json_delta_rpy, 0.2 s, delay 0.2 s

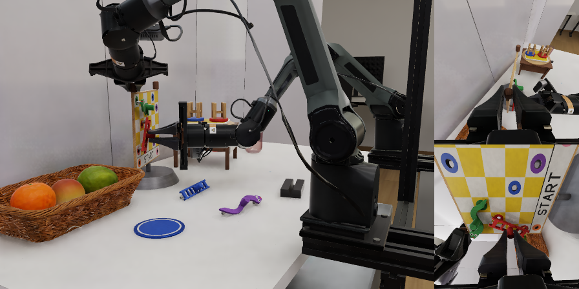R 468 129 131, 85 52 0, 3 -4 -100, 12. L 497 162 252, 49 -72 -50, -83 -56 0, 16. Camera -123 877 282, 48 -86 -18, -87 -49 0

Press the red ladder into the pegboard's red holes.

{"right": {"position": {"x": -0.1, "y": -0.1, "z": 0.4}, "grip": 0.00}, "left": {"grip": 0.00}}
